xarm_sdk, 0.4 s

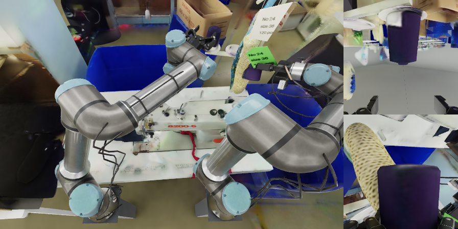R 582 -444 831, 58 73 -36, -53 68 51, 74. L 725 -218 919, 81 -58 9, 58 81 -1, 87. Camera -82 -25 1459, 52 -2 -86, -1 -100 2
right.set_servo_cartesian([582.4, -444.1, 831.0, 125.4, 51.2, 170.2])
right.set_gripper_position(715)
left.set_servo_cartesian([725.1, -217.7, 919.0, -3.5, 85.0, -39.1])
left.set_gripper_position(849)

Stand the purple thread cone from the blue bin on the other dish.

right.set_servo_cartesian([578.2, -418.6, 851.9, 123.8, 53.7, 169.3])
right.set_gripper_position(320)
left.set_servo_cartesian([725.1, -217.7, 918.9, -3.8, 85.1, -39.5])
left.set_gripper_position(850)
